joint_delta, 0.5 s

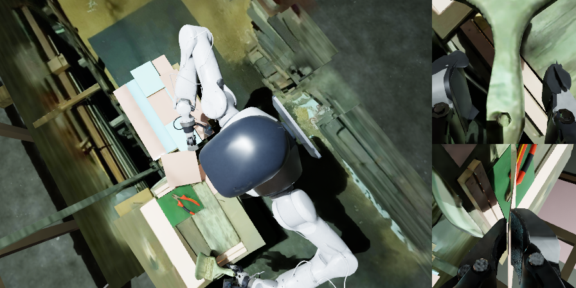R joints -27 19 -19 -135 -143 10 -19, 193 -203 176, 31 76 -57, 20 53 82, 2. L joints 118 -25 -114 -103 33 -38 -33, 380 420 186, 53 -41 -74, -64 -77 -3, 55. Camera 175 -4 1297, -9 -14 -99, -84 55 0

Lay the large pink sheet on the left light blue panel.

R446611499516480593459498 L500500500500500500500459
